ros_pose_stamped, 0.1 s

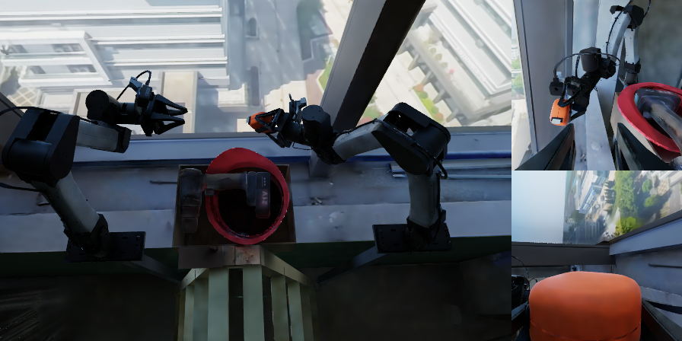R 342 -22 511, 46 83 -31, -3 -33 -94, 75. L 295 199 642, -9 -100 4, -99 10 11, 34. Camera -176 23 1351, 40 -2 -92, -3 -100 1
right_pose: {position: {x: 0.3423, y: -0.0220, z: 0.5107}, orientation: {x: -0.794, y: 0.150, z: -0.187, w: 0.559}}
right_gripper: {position: 0.0754}
left_pose: {position: {x: 0.2946, y: 0.1993, z: 0.6422}, orientation: {x: 0.496, y: -0.485, z: 0.453, w: 0.559}}
left_gripper: {position: 0.0344}

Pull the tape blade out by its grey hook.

right_pose: {position: {x: 0.3555, y: -0.0158, z: 0.4752}, orientation: {x: -0.817, y: 0.128, z: -0.184, w: 0.532}}
right_gripper: {position: 0.0708}
left_pose: {position: {x: 0.2902, y: 0.2094, z: 0.5963}, orientation: {x: 0.510, y: -0.482, z: 0.449, w: 0.553}}
left_gripper: {position: 0.0335}
